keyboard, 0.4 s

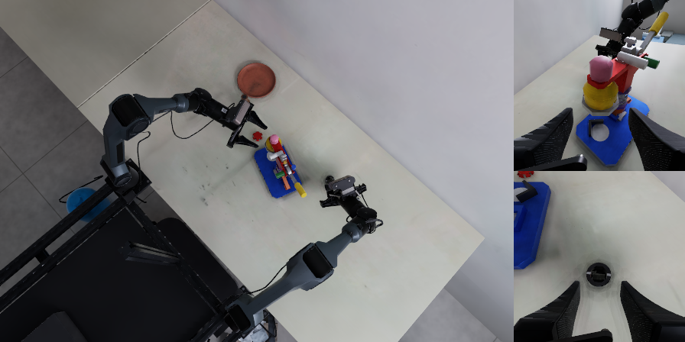R 269 1306 311, -26 71 66, 93 0 37, 47. L 2 1180 450, 84 37 -39, -42 0 -91, 66. Camera 1337, 0 96 27, 100 0 0

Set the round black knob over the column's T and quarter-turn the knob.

R> a4 f9 w7 x1
